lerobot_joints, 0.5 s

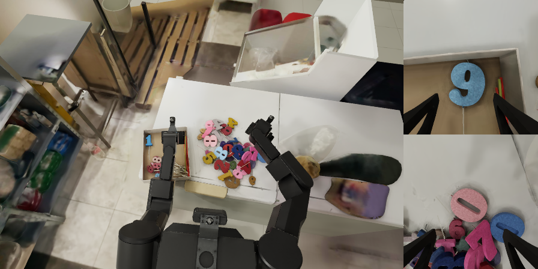R joints -59 24 60 -71 -49 -72 88, 563 -241 86, 17 -10 -98, -56 -83 -2, 86. L joints 28 -2 -3 84 0 7 -83, 550 204 50, 50 4 -87, 7 -100 0, 72. Camera 6 22 1140, 46 3 -89, 8 -100 1
{"right_j1.pos": -59.0, "right_j2.pos": 24.0, "right_j3.pos": 60.2, "right_j4.pos": -70.6, "right_j5.pos": -49.4, "right_j6.pos": -71.7, "right_j7.pos": 88.4, "right_grip.pos": 86, "left_j1.pos": 28.5, "left_j2.pos": -1.5, "left_j3.pos": -2.6, "left_j4.pos": 84.2, "left_j5.pos": -0.2, "left_j6.pos": 6.8, "left_j7.pos": -83.0, "left_grip.pos": 72}

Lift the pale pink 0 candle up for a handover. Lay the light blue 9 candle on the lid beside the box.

{"right_j1.pos": -59.0, "right_j2.pos": 20.2, "right_j3.pos": 60.1, "right_j4.pos": -60.8, "right_j5.pos": -57.1, "right_j6.pos": -74.5, "right_j7.pos": 79.4, "right_grip.pos": 85, "left_j1.pos": 28.7, "left_j2.pos": -1.5, "left_j3.pos": -2.8, "left_j4.pos": 83.9, "left_j5.pos": 0.1, "left_j6.pos": 6.8, "left_j7.pos": -83.0, "left_grip.pos": 71}
